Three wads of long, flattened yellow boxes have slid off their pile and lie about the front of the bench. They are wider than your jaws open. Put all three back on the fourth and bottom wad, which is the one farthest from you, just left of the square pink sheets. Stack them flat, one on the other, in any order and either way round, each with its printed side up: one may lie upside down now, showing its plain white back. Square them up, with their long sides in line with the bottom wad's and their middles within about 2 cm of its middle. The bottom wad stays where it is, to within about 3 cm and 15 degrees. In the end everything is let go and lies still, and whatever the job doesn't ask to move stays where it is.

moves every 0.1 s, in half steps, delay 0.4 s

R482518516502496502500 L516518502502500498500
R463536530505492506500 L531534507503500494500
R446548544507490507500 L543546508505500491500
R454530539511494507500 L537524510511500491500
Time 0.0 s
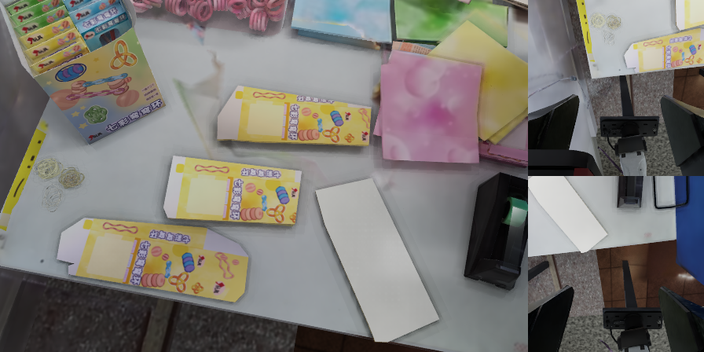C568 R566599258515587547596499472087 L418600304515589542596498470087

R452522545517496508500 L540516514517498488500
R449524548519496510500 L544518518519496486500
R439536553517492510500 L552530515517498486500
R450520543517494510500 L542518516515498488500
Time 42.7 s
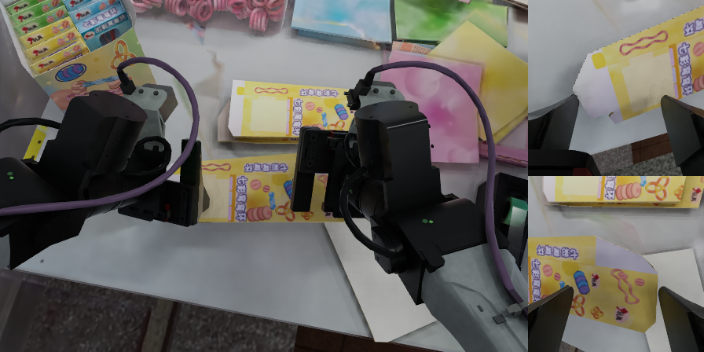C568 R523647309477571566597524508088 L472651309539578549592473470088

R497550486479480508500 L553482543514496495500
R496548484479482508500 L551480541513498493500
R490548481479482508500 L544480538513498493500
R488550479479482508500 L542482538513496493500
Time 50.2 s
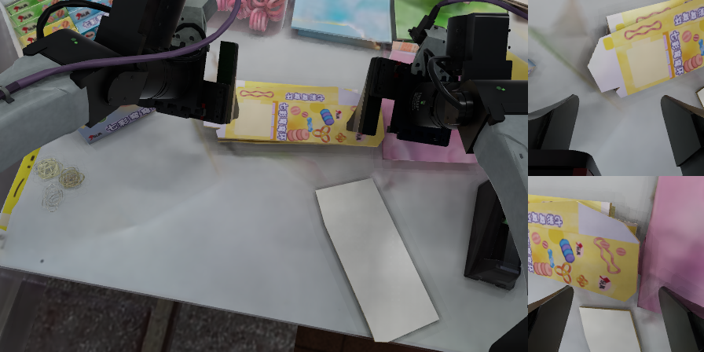C568 R544656330466578552593537504088 L478644339540577550590476465088

R497456472520536498500 L559526452496536498500
R499444472524540498500 L565526451498538496500
R503436474530544497500 L572524454500542496500
R503442476526538497500 L561524464500536496500
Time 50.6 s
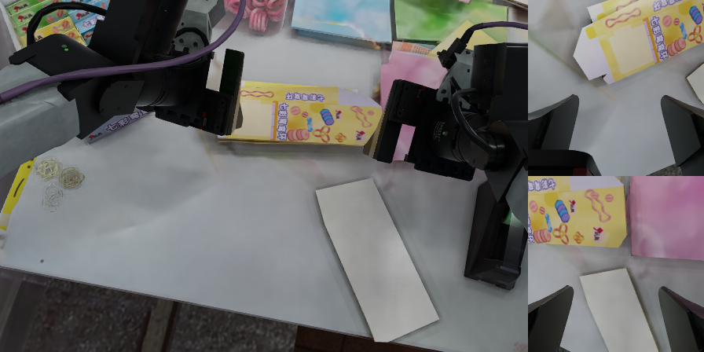C568 R546653318475580555594534492088 L482644334544577546587477456088

R501444472526542497500 L570528461502538496500
R505448469526546497500 L578532462501540494500
R505458469522540498500 L569534471501536494500
R504456465522542498500 L579538472501538494500
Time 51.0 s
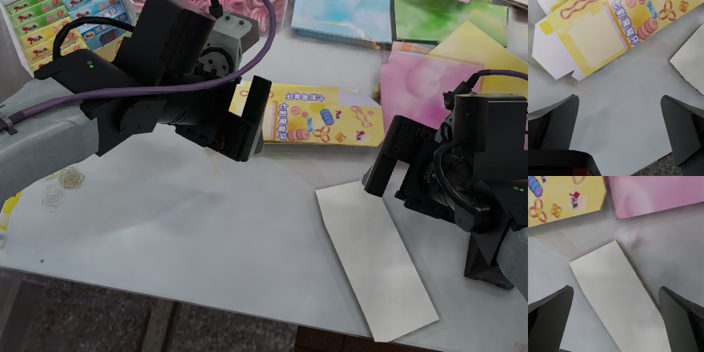C568 R545655304490581557592530475088 L491645325552577537577476441088

R506460463524548498500 L586536475501540494500
R506464465522542498500 L579528484503536494500
R508466461522544498500 L587526485503540492500
R510468459522548496500 L591528487505542489500
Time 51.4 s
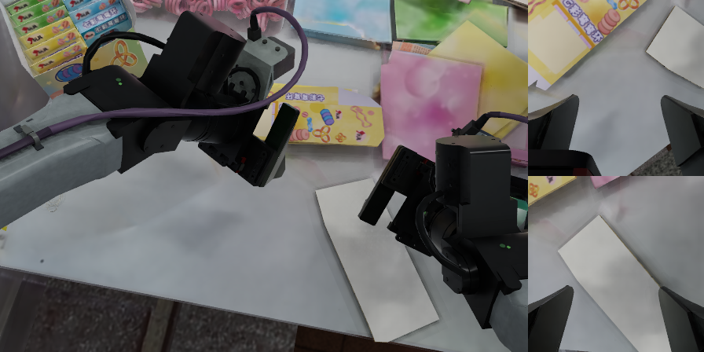C568 R545656297501580559589527462088 L498647319557577530569476432088

R508472463520542498500 L582528492503536490500
R508474459520544498500 L583538487501538492500
R513480454518544498500 L581538490501538492500
R515486448514544497500 L582536492503538492500
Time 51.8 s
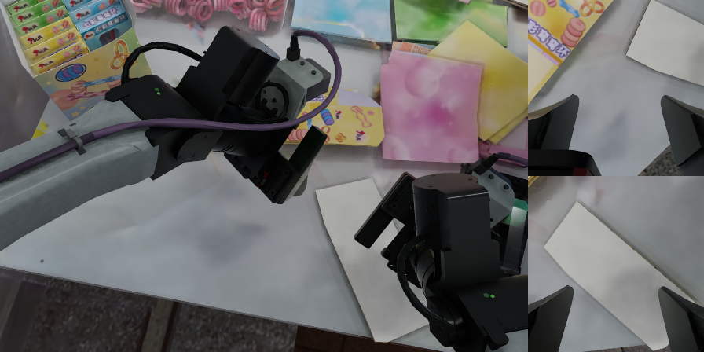C568 R545657287514579559582524448088 L508650316561576522558476422088

R514482464514534499500 L557534488499530494500
R515480472512530499500 L549534485498526496500
R515482472512528497500 L543534486496524496500
R511482471512526497500 L545536485496524498500
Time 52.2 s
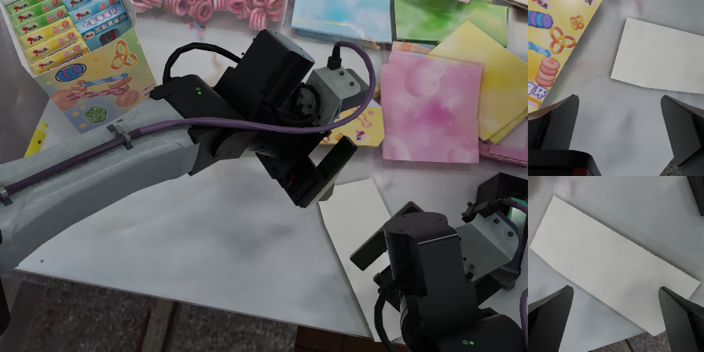C568 R544659279526577558573524436088 L518653315566574514545477414088

R509482471510522497500 L538540480494522501500
R511482475510520499500 L532542479494520501500
R512480479510520499500 L528542479492520501500
R512482479510518497500 L528540483492518501500
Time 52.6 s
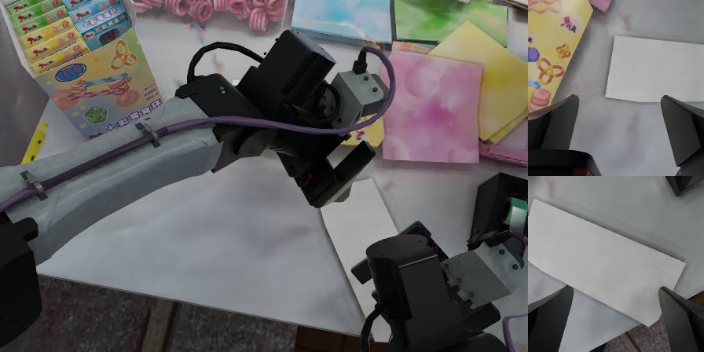C568 R545660274535576555564524427088 L525654316569572510535478409088

R510482479510518497500 L529540485492518501500
R510482481510516497500 L526540481492518503500
R511480487510512497500 L520538478492516503500
R511478491510510497500 L516536478492514503500
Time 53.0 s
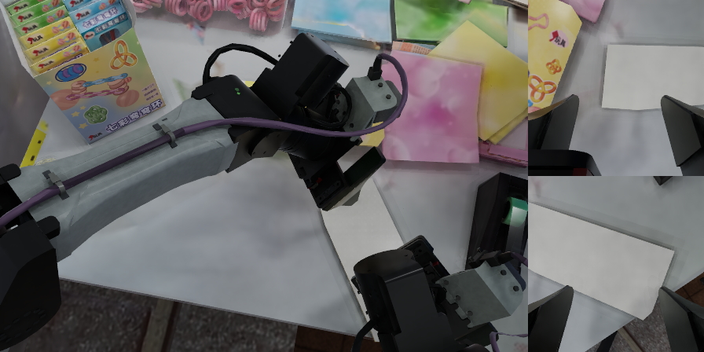C568 R545661271538575553560524424088 L528655315570571507531479407088

R510476495510508497500 L510536481492512503500
R508476497510506499500 L510536483492510503500
R508476497508506499500 L510534483492510501500
R508476497508506499500 L510534483492510501500
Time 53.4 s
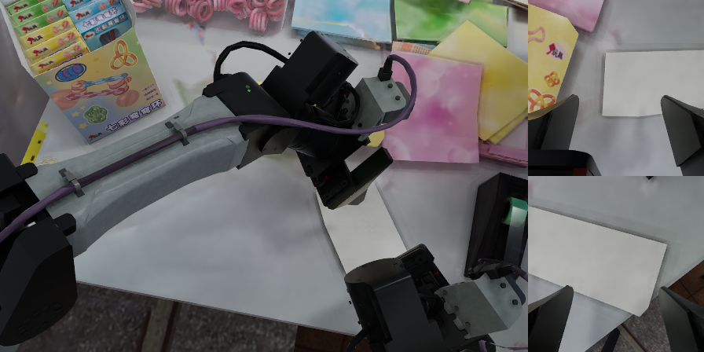C568 R545661269541575552556524421088 L531656315570571504527479406088

R506480497508504497500 L508532485492508503500
R504488498 L507520489494506501500
R504496498 L504504496
L502494500
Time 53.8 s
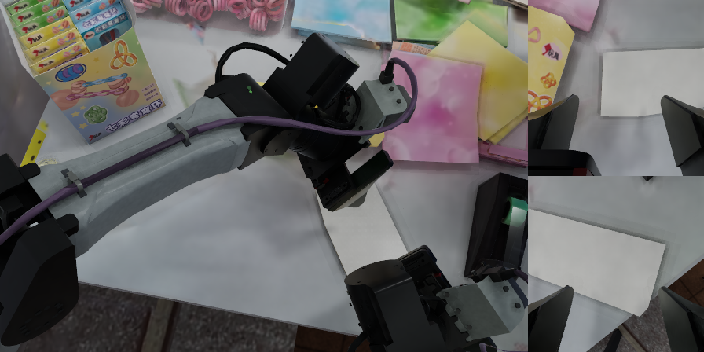C568 R545660269542574553555526421088 L531657314570571503526478406088

L500494502
L500496502
hold
hold
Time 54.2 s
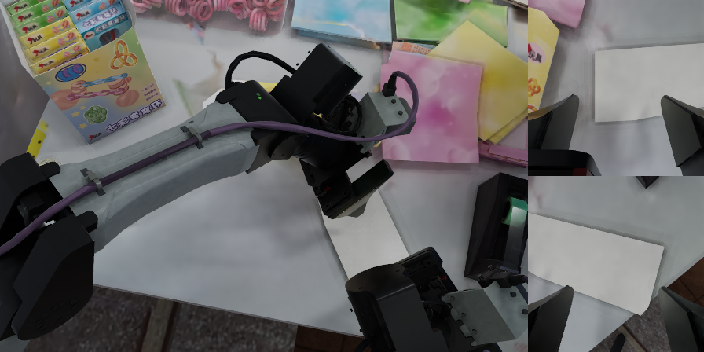C568 R546658268543572554554527421088 L532661312569572498523475406088

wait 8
R498518498 L502514496
R498534496500502500500 L505526489502500500500
R498542498 L507534485
R493528509506502501500 L509532487
R490526515506502503500 L512526495
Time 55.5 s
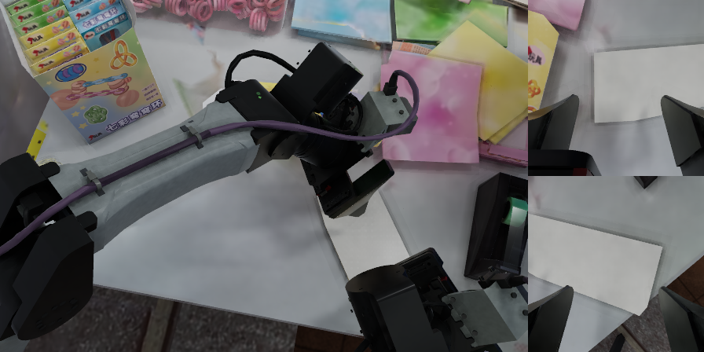C568 R546659268544572554555526420088 L532660312570572498522475406088

R490526517506502501500 L512524503508498497500
R492528515 L507530505506498497500
R491530513 L504534504
R491526513 L504534504
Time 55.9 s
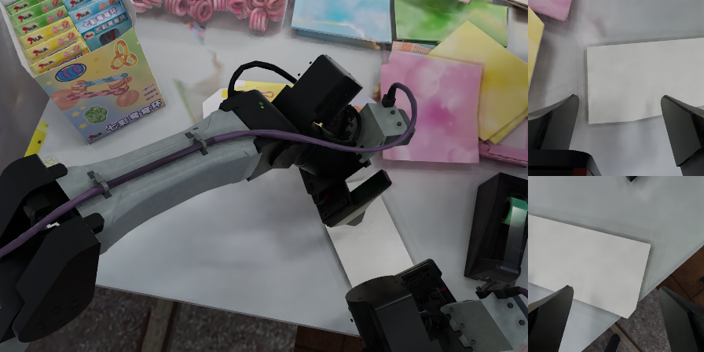C568 R547663265544573552554525420088 L532664310569573496522475406088

R491526513 L504536504
R491526513 L504540502
R491520511 L504536502
R491514513 L504534502
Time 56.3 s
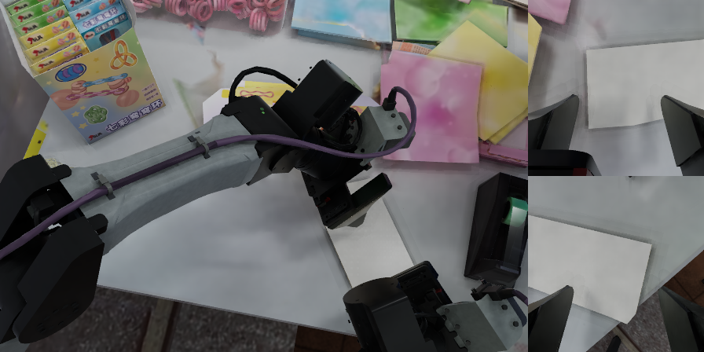C568 R547667266544573553554525420088 L533665310570572497521476405088

R491510513 L504530502
R493510511 L502530502
R493510509 L502530500
R493510509 L502530500
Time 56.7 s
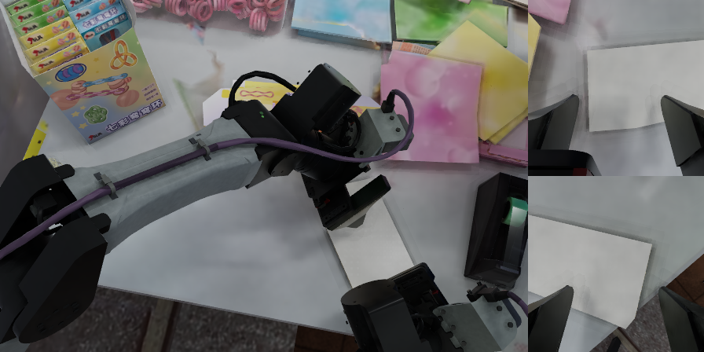C568 R547669266544572553554526420088 L533667310570571497521476405088

R495508507 L502526500
R497504506 L502516500
R498502504 L498512500
L496510498
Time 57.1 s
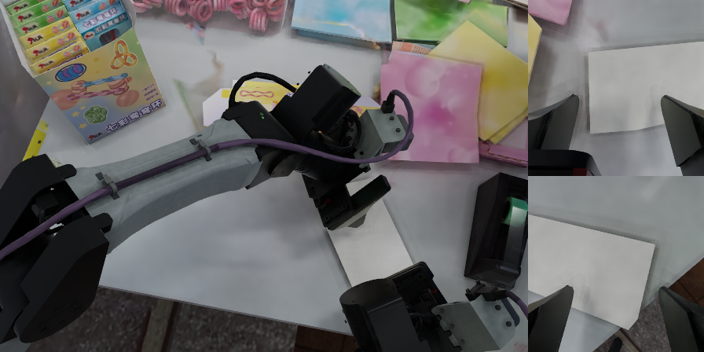C568 R546669267544572553554526420088 L533668310570571498521476405088

L496510498
R498504498 L494510497
R498504498 L494510497
R498504498 L494510497
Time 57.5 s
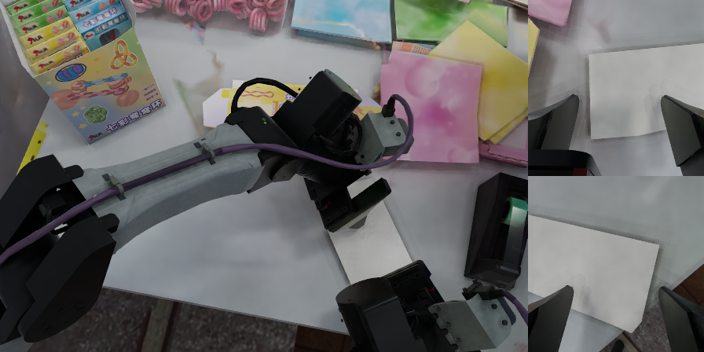C568 R546669268545571554553527420088 L534669311571571499521478405088

R498504498 L494510497
L494510497
L494510497
R498504498 L494510497
R496502504 L497506486
R493502511 L500504478
R490502519 L503504470
R487502526 L502504460496500504500
R487502528 L503502451494500505500
R485502528499498506500 L502502445490502505500
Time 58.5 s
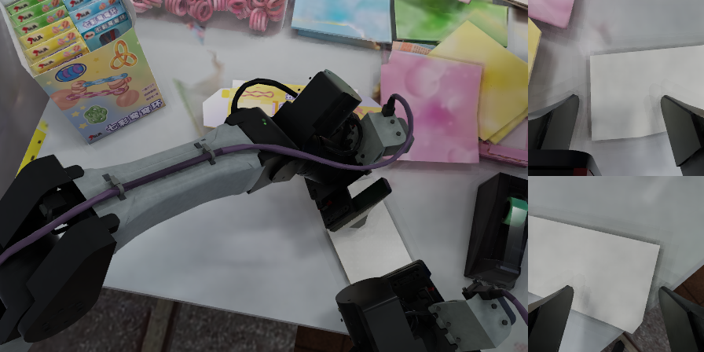C568 R546669268545571554553527420087 L534669311571570500521478405087

R486502520499498506500 L501500452490502505500
R486502516499498508500 L497498454488504505500
R486498516501498508500 L497494454486506505500
R486494516501498508500 L497490454486506505500
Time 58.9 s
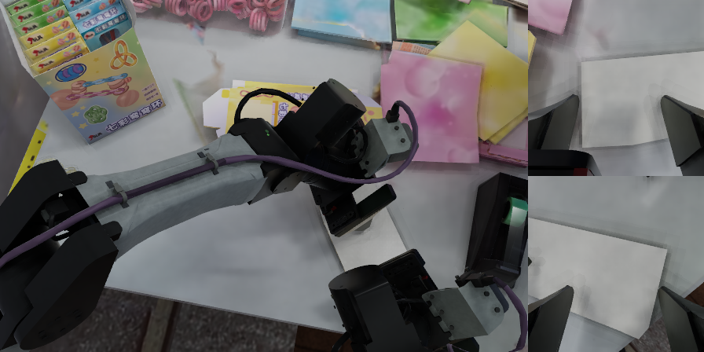C568 R545669271547570554554526420087 L536669310572569504523482404087

R486482516503498510500 L497478454484506504500
R486470516503498510500 L497468454484506504500
R486456516503498510500 L497452454484506504500
R486442516503498508500 L497438454484508504500
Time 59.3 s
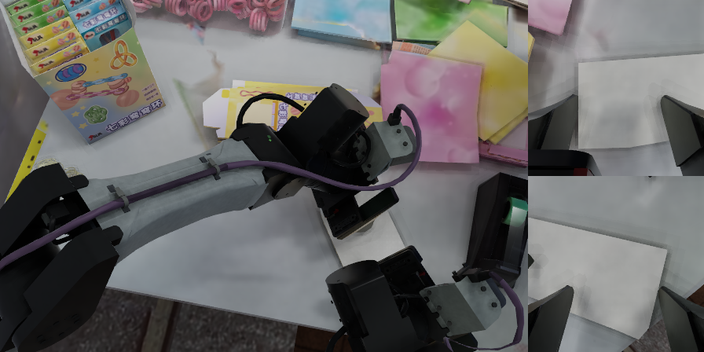C568 R545670272547570553554524419087 L536669310571570506524483404087

R490444517507498507500 L497440454486508503500
R490448519509500509500 L500440458488508501500
R490452521513500509500 L506440463492508497500
R488454523513500509500 L506440465492508497500
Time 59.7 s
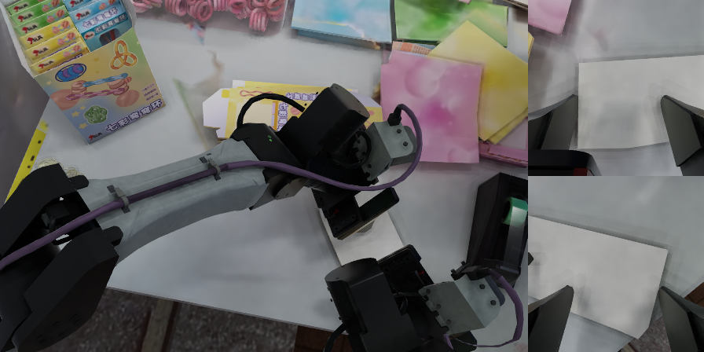C568 R545669271547572551555522419087 L536669309570571505525482405087

R488454523513500509500 L506440465491508495500
R490454523513500509500 L506440465491508495500
R489458525515500508500 L509442469493508495500
R487468528515500508500 L515444474497508490500
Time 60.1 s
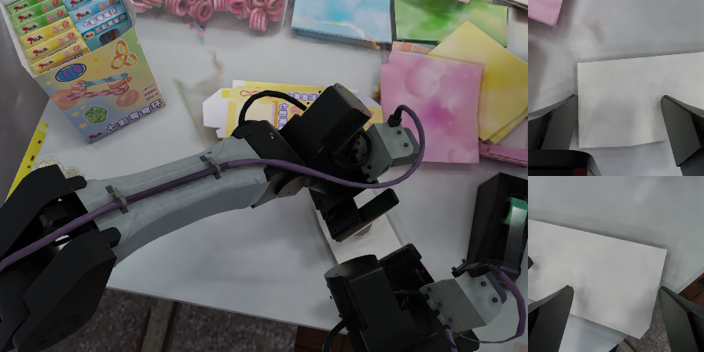C568 R545668270547573550555520419087 L535669308569573504525481405087

R487478530513500509500 L522448482499508488500
R487484530513500509500 L524458483499508488500
R485486530513498509500 L524468483499508488500
R483486528513498507500 L522474482499508488500
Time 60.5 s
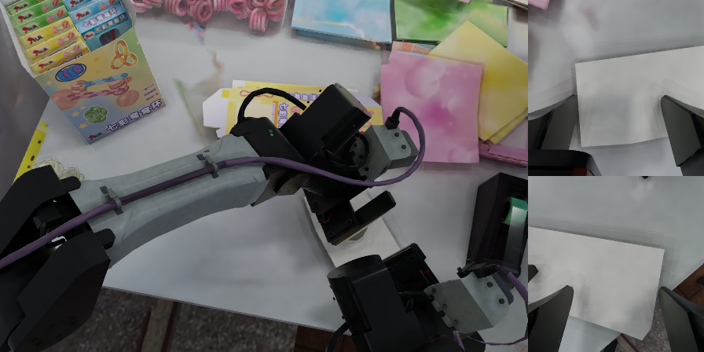C568 R545665270546573550555520419088 L532669306565576502527479406088

R485486528513498507500 L520478482499506488500
R485486528513500507500 L520480482499506490500
R487486528513500507500 L520486482497506490500
R487486528513500507500 L518492482497506492500
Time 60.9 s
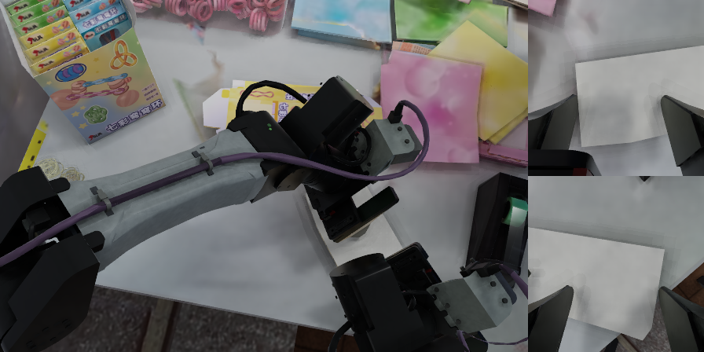C568 R545664270546574549554520419088 L532665306566575502526479406088

R487486528513500507500 L518494482497506492500
R487486528513500507500 L518494482497508492500
R474486523513488507500 L495494472497494492500
R464486518513476509500 L474494462497482492500
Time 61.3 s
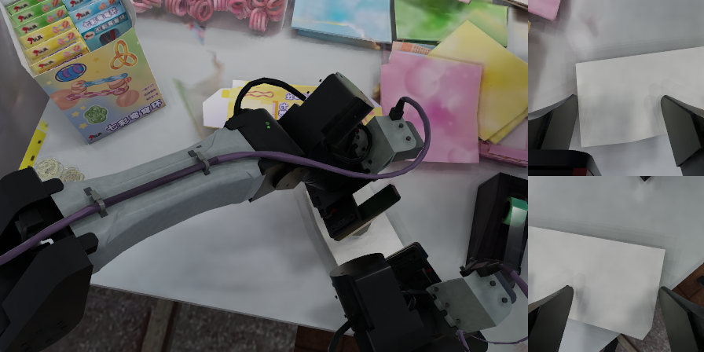C568 R545664270546574549555520419088 L533663306567575503526480406088

R455486515513466509500 L455496456497472492500
R451490511515460508500 L460492460499468490500
R443498512513456509500 L468494465503466488500
R437502511511454511500 L471496471505462487500
R433502511511452513500 L471492477507460485500
R429498511511450513500 L474488483508460483500
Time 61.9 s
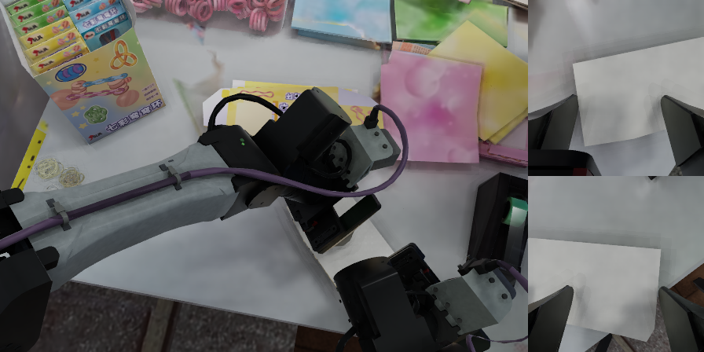C568 R544663269542574553561520424088 L524663302564576508536479409088

R427498512512450515500 L474484487510458483500
R423498510510448515500 L477482490510458481500
R422502506508448515500 L479480494512456481500
R418502503506446516500 L480478498514456480500
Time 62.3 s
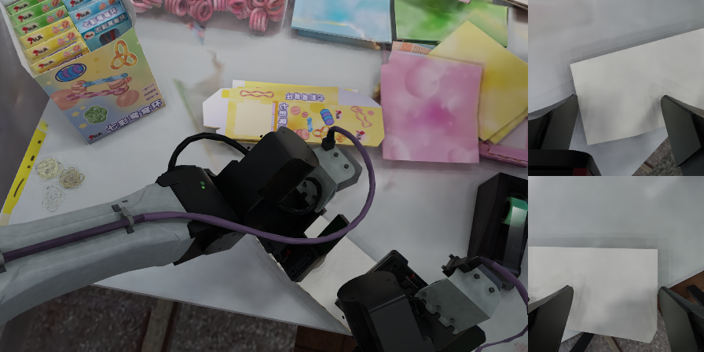C568 R541663268532574559575519436088 L512664294559578518553479418088

R415504499504444516500 L482474502516454478500
R415506495504444516500 L483472506518454478500
R415510491502442516500 L483470510520452476500
R412512487499442514500 L483470514520450478500
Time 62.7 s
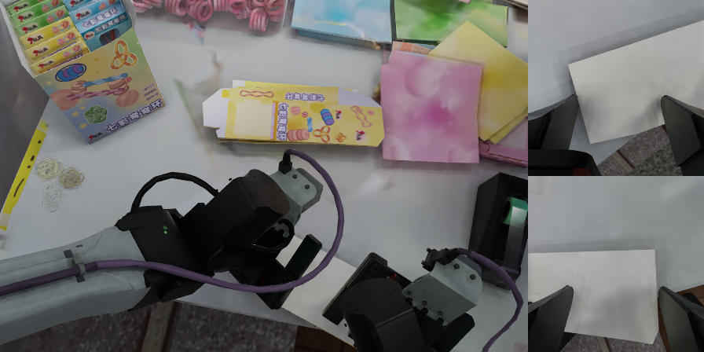C568 R535662269518573566586520454088 L500666285551581530570481431088

R412512483497442514500 L484470516520450478500
R416516481497446514500 L486472522520454480500
R419518478495450515500 L491472527520458480500
R431520477493460513500 L502474536520466480500
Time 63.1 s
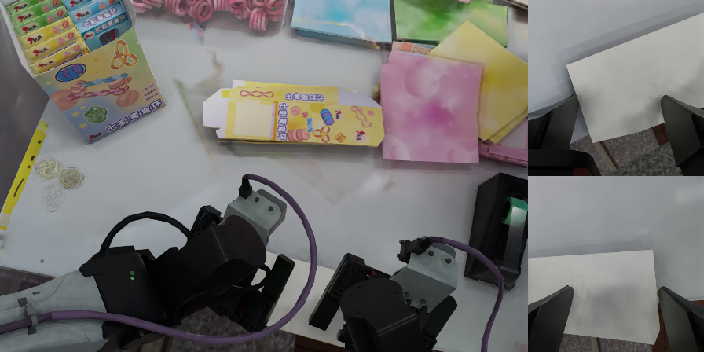C568 R530661270506572569593522469088 L492666279545581538580483443088

R435524475491462513500 L506474538520470480500
R439526472491466511500 L508476539520472482500
R439526472489466511500 L506474540520472482500
R441528472489468509500 L508474539520474482500
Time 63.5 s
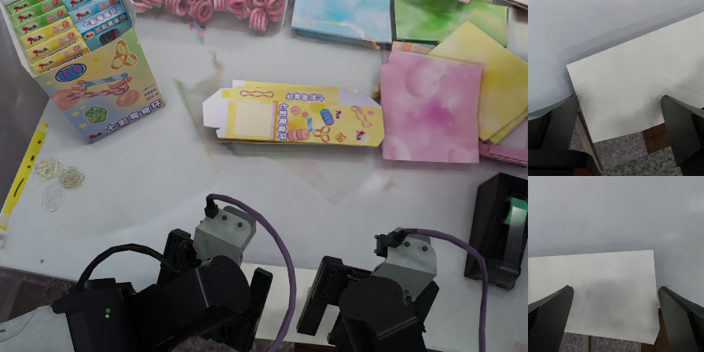C568 R525660271494571570596523485088 L486665274538580546588483456088

R441530472487468509500 L506474540520474482500
R443530472487468509500 L506476542520474482500
R445528474489468509500 L509474543522474482500
R449526475489472509500 L513476547522478482500
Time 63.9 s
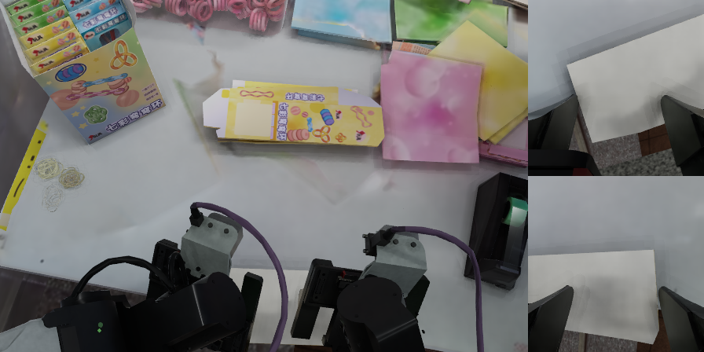C568 R522660271488570570597524492088 L484665272535580549591483462088

R453524475489476509500 L517476550522482484500
R455526475489478509500 L520476552522484484500
R457526474489480507500 L521474552522484484500
R457524474489480507500 L521474552522486484500
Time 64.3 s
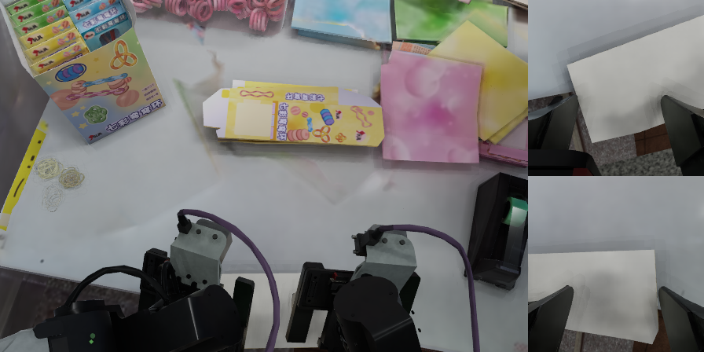C568 R520660271484571569597524498088 L481665270532580550593483467088

R461522476489482509500 L525474552522486482500
R470512481491486509500 L531472549520488480500
R472508485493488509500 L533472547520488478500
R474508485493488509500 L535472545520490478500
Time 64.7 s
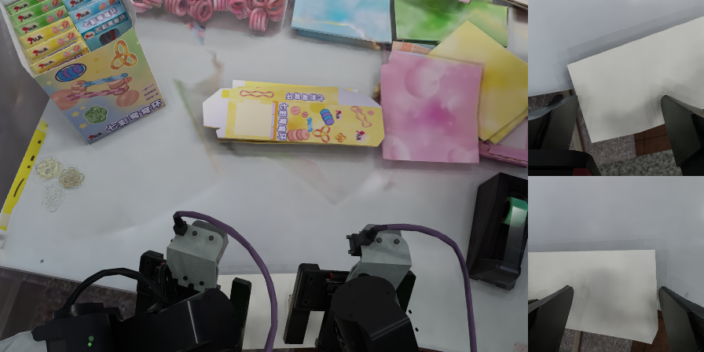C568 R518662270482572567597524501088 L480665271530580552594485469088

R474508485493488509500 L535472545520490478500
R476506486495490509500 L537470544518490478500
R479506488495492507500 L539470542518492476500
R481504488497492506500 L540470540516492476500
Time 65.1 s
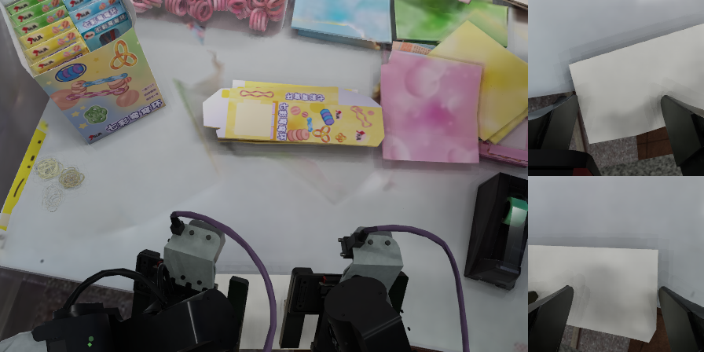C568 R518662269481572566597524502088 L479665271529580553594486470088

R483504490497492506500 L540470540516492476500
R483504490497492506500 L542470540516492476500
R483504490497492506500 L542470538516492476500
R483508494497494506500 L546470554516492476500
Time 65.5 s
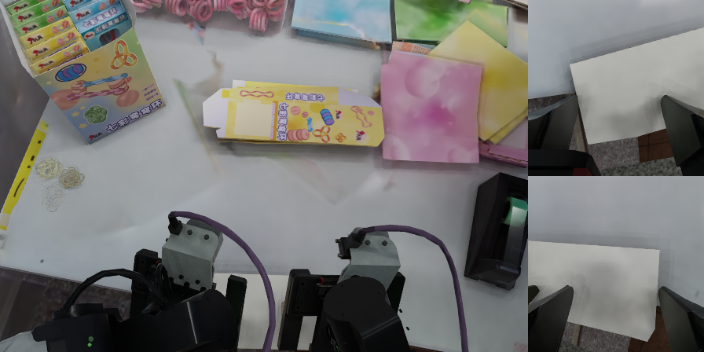C568 R517663269479573565597525504088 L478665272528579554595487470088

R485512495497494506500 L547470567516494476500
R488518497497494506500 L550476573516494476500
R492524499496494504500 L553482569514498476500
R498530496496496504500 L554494553514500478500
R502534496 L552500539512502479500
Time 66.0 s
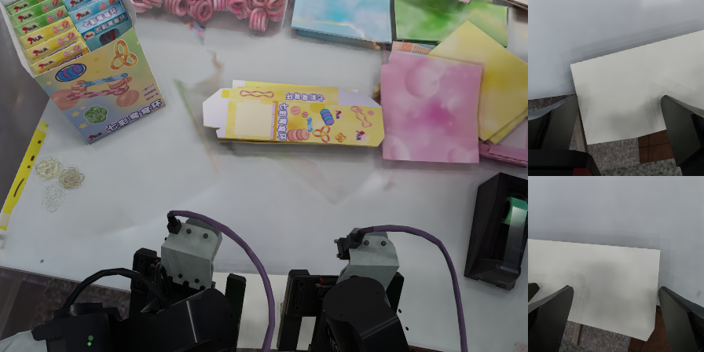C568 R516663269478573565597526504088 L478665273527579555595487472088

R508532495 L547504529512502477500
R510532495 L543508524512502477500
R516528494 L534508521512502479500
R523526494 L528504519510502479500
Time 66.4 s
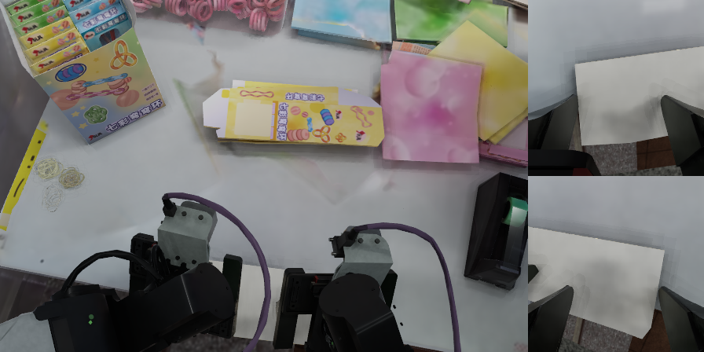C568 R515665270476573564596527505088 L477666278526578557596487474088

R531522489 L522500518510500481500
R535522484 L514496519510500483500
R534524482493500495500 L512490521510500485500
R538522480493500493500 L506490521511498487500
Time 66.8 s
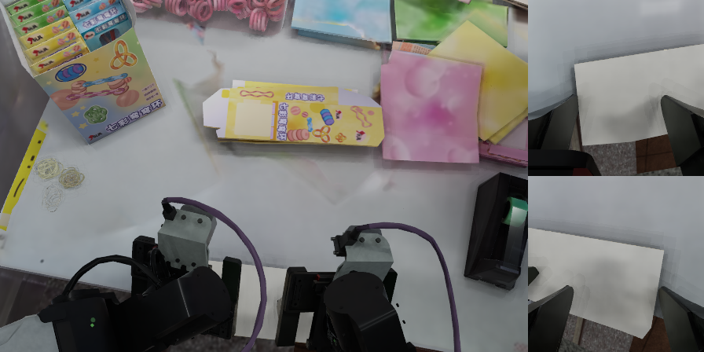C568 R516667271474572565596529506088 L477669278528577557595485473088

R542522478493502493500 L500490524509498491500
R546520475493504493500 L495490527511498493500
R547520473493504491500 L489490529511498493500
R548518475495504490500 L487492530512498495500
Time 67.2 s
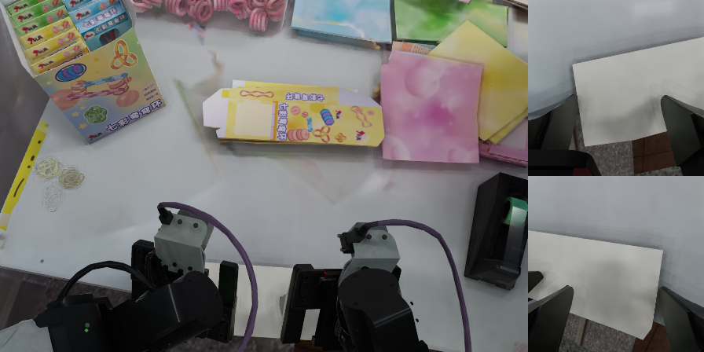C568 R516667272471570565595532508088 L478670277531576557594482473088

R546520477495506488500 L487494530512496499500
R546524477493506489500 L489498529512496501500
R548528477493508487500 L487502530510496503500
R550530475490508485500 L485504530511496505500
